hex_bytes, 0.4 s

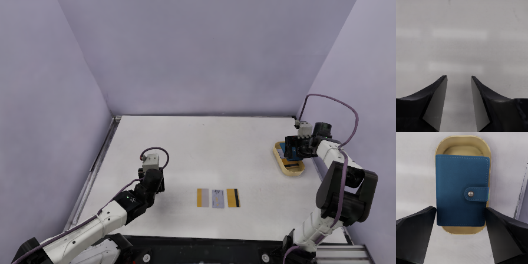R 452 759 529, -6 79 61, 100 1 10, 75. L -191 743 391, -7 52 85, 100 2 7, 41. Camera 857, -1 75 66, 100 1 0

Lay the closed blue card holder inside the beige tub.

7FC8018048127F97FD5888008008008008008008A3
